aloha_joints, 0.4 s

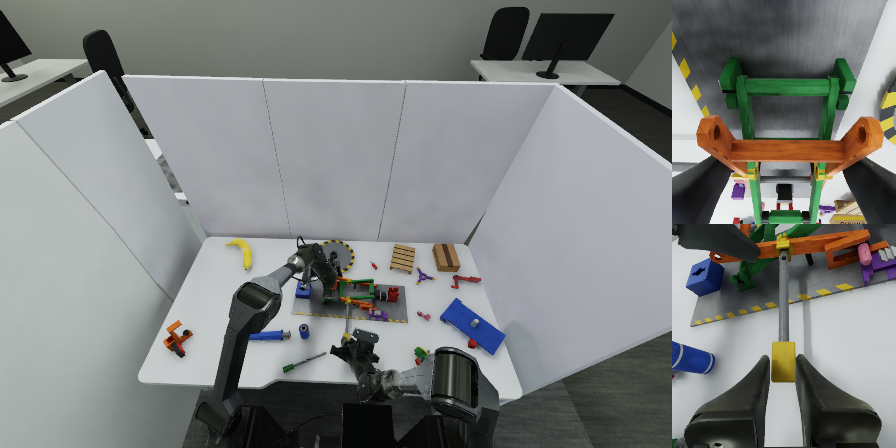R joints 75 112 -39 74 -40 2, 225 2 53, 71 28 -65, 1 -92 -39, 19. L joints -23 129 -101 -26 58 -98, 413 41 64, -2 -41 -91, 100 -4 -1, 89. Camera -95 19 944, 68 4 -73, 5 -100 0
[-0.396, 2.249, -1.756, -0.455, 1.018, -1.705, 0.89, 1.317, 1.957, -0.673, 1.289, -0.690, 0.035, 0.19]

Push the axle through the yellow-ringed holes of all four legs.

[-0.396, 2.249, -1.756, -0.455, 1.018, -1.705, 0.76, 1.279, 1.968, -0.696, 1.275, -0.678, 0.005, 0.07]
